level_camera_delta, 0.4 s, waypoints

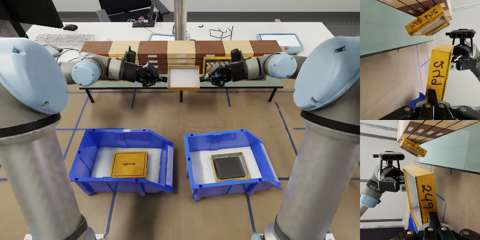R 92 549 648, -96 27 -1, 26 96 12, 0. L -64 551 648, 96 27 0, 27 -96 -12, 0. Camera 759, 0 78 62, 100 0 0

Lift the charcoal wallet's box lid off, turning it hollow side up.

R500580461480505474500 L500579461480495526500
